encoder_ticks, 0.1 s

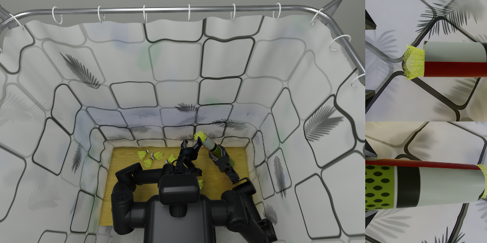R joints 23 -32 2 -106 1 -24 7, 419 -224 216, 88 48 6, 39 -78 49, 66. L joints -43 20 -71 -135 -117 5 -86, 390 -78 415, 95 -27 -15, 14 80 -58, 80. Camera -120 -19 1436, 52 0 -85, -2 -100 -1
2309,1681,2073,838,2054,1774,2130,66,1561,2274,1235,511,719,2107,1067,80

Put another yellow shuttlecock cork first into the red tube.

2309,1681,2073,838,2054,1774,2130,24,1552,2281,1235,488,723,2102,1055,80
